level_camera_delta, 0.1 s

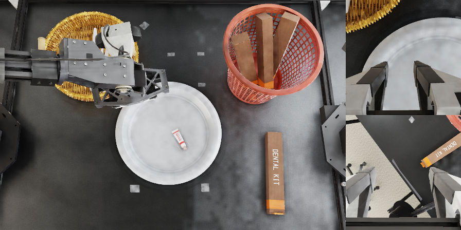R 260 412 232, -50 81 -31, 58 58 57, 57. L -82 709 256, -2 98 18, 97 -2 22, 27. Camera 803, 1 96 28, 100 -1 0

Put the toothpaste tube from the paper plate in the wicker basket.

R498508464522470511501 L563500448489484497501
